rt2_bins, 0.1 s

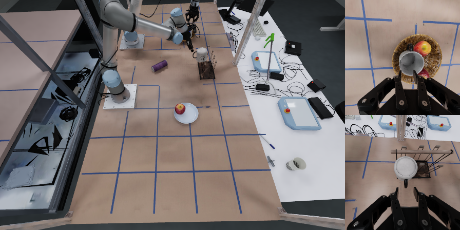R 601 -4 172, 43 -9 -90, -2 -100 9, 48. L 623 445 138, -14 2 -99, -99 -1 14, 39. Camera 444 -1136 993, -2 51 -86, 100 -1 -3

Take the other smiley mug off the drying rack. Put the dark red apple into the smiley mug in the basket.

0 128 128 128 128 128 128 117 117 136 128 128 124 131 26
